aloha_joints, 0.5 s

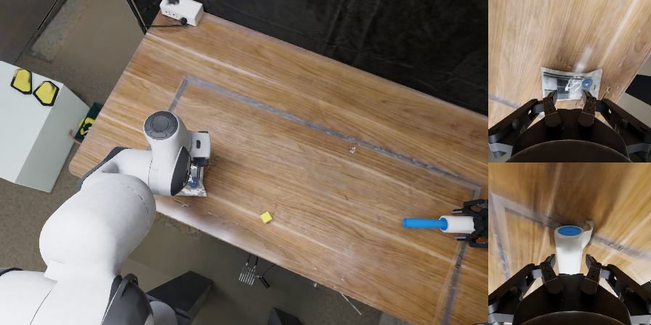R joints -23 49 -3 -83 17 116 -11, 613 -484 36, -12 31 -94, -94 -35 1, 65. L joints -1 13 12 -141 -6 154 38, 473 351 80, 1 1 -100, -92 -40 -1, 55. Camera 311 103 1036, 23 9 -97, 38 -93 0
[-0.012, 0.225, 0.212, -2.466, -0.100, 2.694, 0.660, 0.64, -0.401, 0.860, -0.049, -1.444, 0.304, 2.027, -0.184, 0.76]

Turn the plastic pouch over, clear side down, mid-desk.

[0.047, 0.372, 0.144, -2.438, -0.160, 2.801, 0.715, 0.64, -0.396, 0.761, -0.054, -1.480, 0.295, 1.968, -0.175, 0.88]
